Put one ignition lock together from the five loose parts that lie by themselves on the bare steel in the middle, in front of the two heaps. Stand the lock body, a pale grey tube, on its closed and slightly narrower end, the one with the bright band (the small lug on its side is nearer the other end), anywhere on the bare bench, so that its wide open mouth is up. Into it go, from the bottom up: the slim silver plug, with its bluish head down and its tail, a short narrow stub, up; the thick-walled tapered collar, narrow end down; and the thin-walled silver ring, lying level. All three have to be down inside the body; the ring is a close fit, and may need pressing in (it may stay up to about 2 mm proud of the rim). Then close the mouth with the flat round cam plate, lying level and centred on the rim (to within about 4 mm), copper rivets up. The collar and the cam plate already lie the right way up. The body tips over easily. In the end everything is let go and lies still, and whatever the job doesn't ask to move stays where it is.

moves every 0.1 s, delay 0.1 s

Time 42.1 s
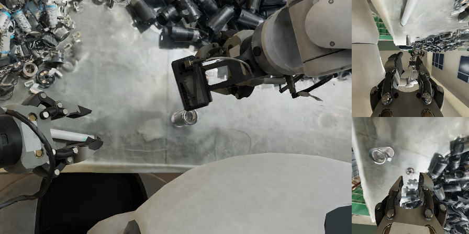C570 R575669287483598494469501595040e641550283 L527651264582554518479500598029e425574208

R500509499
R500507499
R501507498
R501507499
R500507499
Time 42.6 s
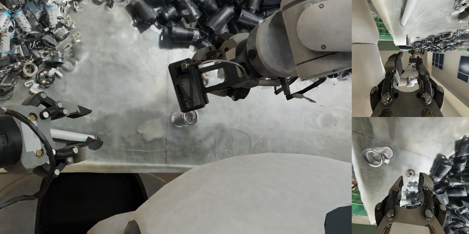C570 R575672287483598494469501595040e640552284 L527651264582554518479500598029e425574208

R500505499e501507502
R500503499e502505502
hold
hold
hold
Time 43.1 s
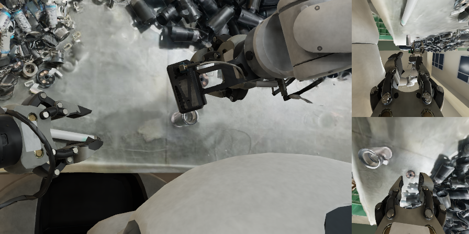C570 R575674286483598493469501595040e640554285 L527651264582554518479500598029e425574208

hold
R500503499
R500506499
R500507499500501500494
R500506498500501499494
R500504498500500499477
R500502499500500500480
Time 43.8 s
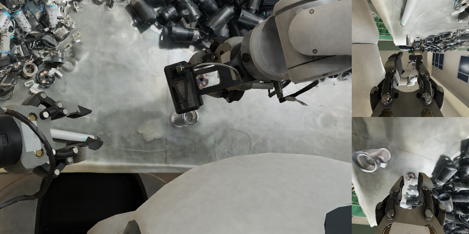C570 R575676286483598494470501595029e640555286 L527651264582554518479500598029e425574208

R501501500500500500487
R501500500500500500492
R501500499499500500492
R501501499499500500492
R500488499500499500490
